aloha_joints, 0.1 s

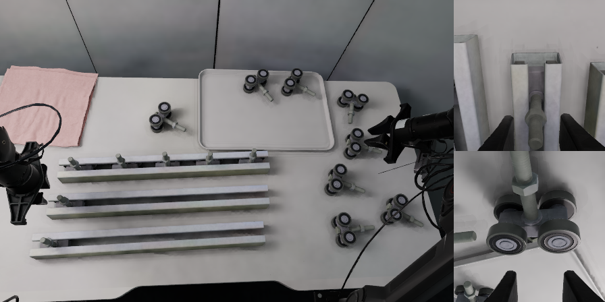R joints -31 122 -89 32 65 70, 413 -433 97, 27 42 -87, -89 45 -6, 29. L joints 9 90 -54 -1 60 -83, 258 345 126, -2 0 -100, 100 4 -2, 30. Camera 28 22 843, 42 -9 -90, -3 -100 9
[0.152, 1.568, -0.942, -0.013, 1.053, -1.456, 0.30, -0.547, 2.128, -1.555, 0.562, 1.135, 1.215, 0.29]

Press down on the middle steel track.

[0.152, 1.607, -0.915, -0.011, 0.994, -1.450, 0.30, -0.575, 2.173, -1.590, 0.549, 1.144, 1.184, 0.30]
